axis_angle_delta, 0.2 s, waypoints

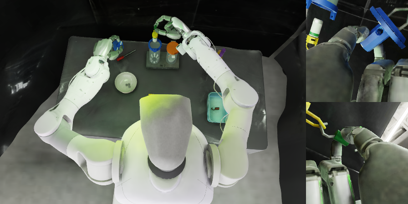R 622 49 336, -5 98 -17, -100 -4 4, 10, tips -42 -85 195, -41 -102 194, -25 -78 96, -5 -81 91, 14 -87 81. L 596 230 216, 55 -52 -66, 82 48 30, 18, tips -44 81 194, -44 108 194, -26 76 99, -5 79 94, 13 84 83. Camera -35 50 1285, 29 0 -96, 4 -100 1

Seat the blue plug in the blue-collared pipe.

right position: 0.0 0.0 0.0; rotation: -0.68 -0.50 -0.54 0.1; gripper: 0.0; thumb: 0.0 0.1 0.0; index: 0.0 -0.1 0.0; middle: 0.0 0.0 0.0
left position: 1.5 -3.9 4.6; rotation: -0.67 0.17 -0.72 8.9; gripper: 0.0; thumb: 0.0 0.0 0.0
